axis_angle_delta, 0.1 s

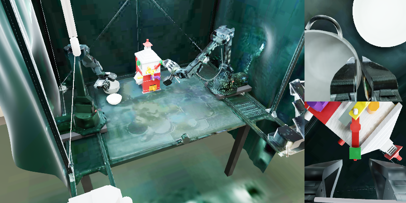R 117 -76 239, 97 19 -17, 1 65 76, 41. L 254 296 47, -10 -25 -96, -73 68 -10, 3. Camera -1021 484 936, 73 -30 -62, -38 -93 0

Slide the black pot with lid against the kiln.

right position: 0.0 0.0 0.0; rotation: -0.03 0.22 -0.98 0.1; gripper: 4.2
left position: -0.5 -2.5 -0.1; rotation: 0.00 0.01 -1.00 8.0; gripper: 0.0
